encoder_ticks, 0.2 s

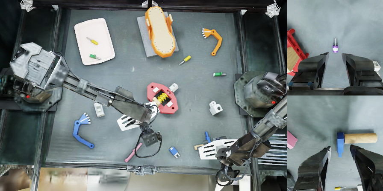R joints 52 10 30 -13 60 -42, -204 -249 24, 26 4 -96, -21 98 -2, 34. L joints -19 26 -6 7 77 38, -110 49 64, 15 9 -98, -50 87 0, 25. Camera -284 22 937, 28 0 -96, 2 -100 1
2635,2161,2389,1896,2735,1572,34,1834,2344,1975,2129,2919,2484,25

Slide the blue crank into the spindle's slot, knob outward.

2630,2167,2399,1894,2721,1570,34,1834,2344,1975,2129,2919,2484,26
